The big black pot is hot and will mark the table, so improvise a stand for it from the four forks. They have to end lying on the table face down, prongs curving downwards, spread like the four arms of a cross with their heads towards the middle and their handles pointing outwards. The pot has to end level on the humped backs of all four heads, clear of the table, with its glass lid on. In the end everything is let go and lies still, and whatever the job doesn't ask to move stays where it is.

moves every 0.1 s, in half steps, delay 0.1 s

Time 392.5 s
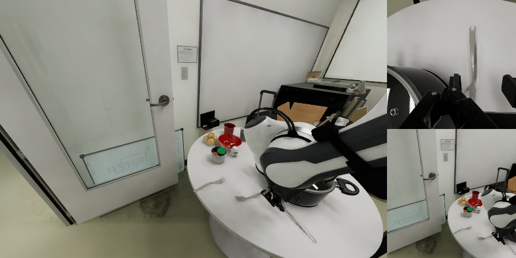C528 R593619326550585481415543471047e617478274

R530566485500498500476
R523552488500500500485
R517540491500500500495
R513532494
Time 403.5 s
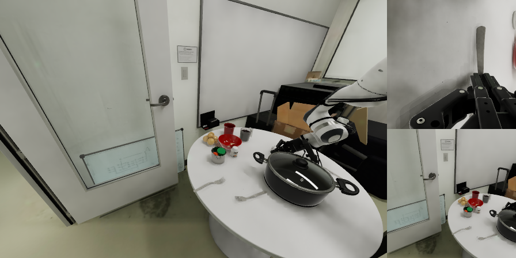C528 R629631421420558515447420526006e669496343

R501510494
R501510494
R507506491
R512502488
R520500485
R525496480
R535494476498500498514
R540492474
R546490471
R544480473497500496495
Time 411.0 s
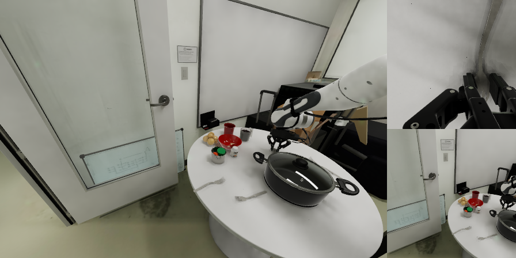C528 R640633431500600501418500558024e648504331

R502464488498508500490
R502446488498514500490
R502436488498530500490
R502430488496540501490
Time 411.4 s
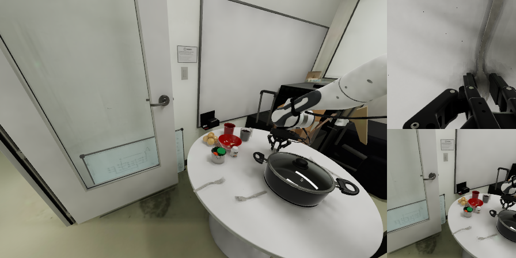C528 R641632432500600501421499561023e649502331

R506430485496548501490
R511434480496552499490
R517442479494556499490
R521446477494556501490e482444487
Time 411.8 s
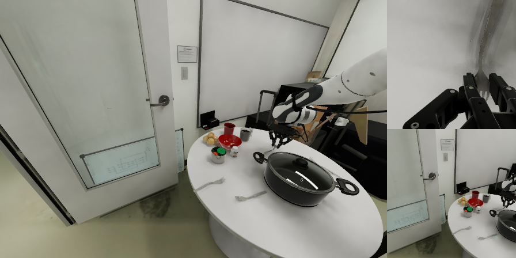C528 R642626434500600503441498580023e647498331

R525454478494556501490e484450490
R529458479492556503490
R531464481494556503490
R532468483494558503490
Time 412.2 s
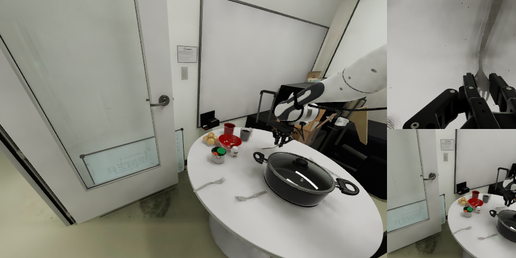C528 R646624434501600503462498593023e647496331

R528476484494558503490
R524482484493558505490
R518492485493556505490
R514500486495556505490
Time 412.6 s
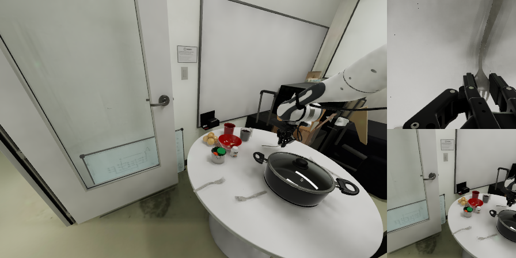C528 R650624433501600503490498600023e647496331

R510510488494550503490
R504516489496542503490
R501516492496532503490
R497512496496520503490
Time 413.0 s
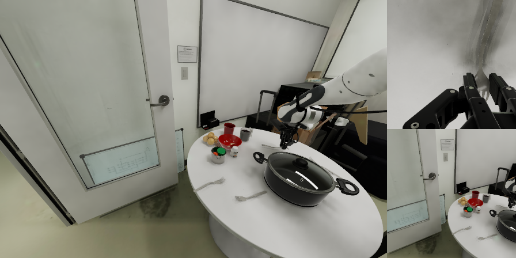C528 R653629432501600502517498599023e648498331

R496506501496510503490
R495502505496506503490
R493500505e511500508
R492500503e514498510
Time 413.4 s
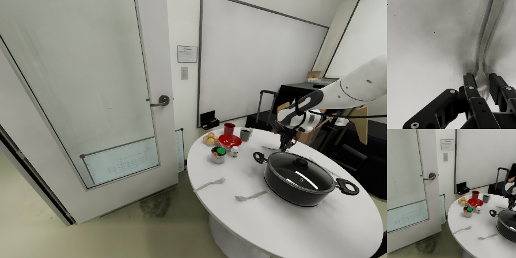C528 R653632432501600501521498598023e649501332

R492498501
R494494503
R494492501
R494492499
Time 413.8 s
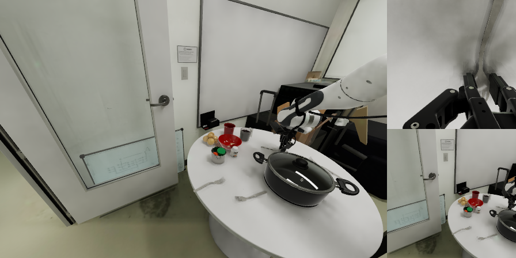C528 R653633432500600501522499598023e650502333

R493492497
R493492497
R493492497
R493492497
R495492497
R497492496
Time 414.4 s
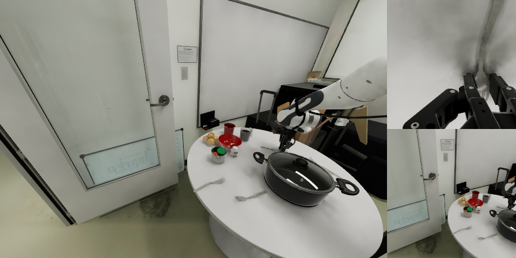C528 R652633432500600501522499598023e650502333

R498492498
R498492498
R498492498
R499492496
R499494496
R501494496
R504496497
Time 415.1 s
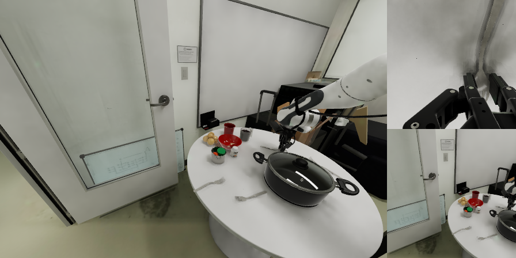C528 R652632432500600500522500598023e650502333

R504498497
R503500495
R503500495
hold
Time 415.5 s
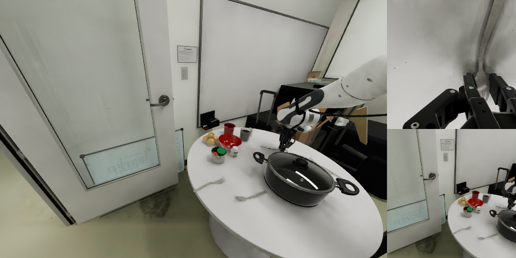C528 R652632432500600500522500598023e651501333

hold
hold
hold
hold
hold
